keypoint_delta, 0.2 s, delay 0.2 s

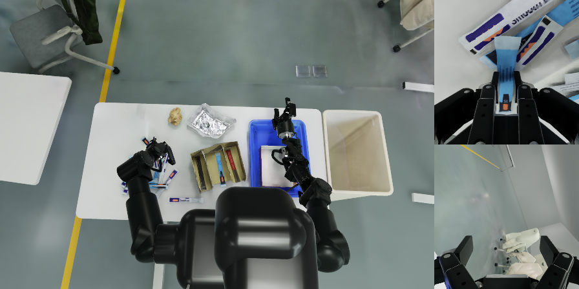R 295 1142 551, -2 14 99, 35 -92 14, 87. L -299 1323 368, -22 95 23, -73 0 -69, 20. Camera 1351, 0 95 30, 100 0 0

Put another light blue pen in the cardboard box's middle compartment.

L500460499515499513486499486
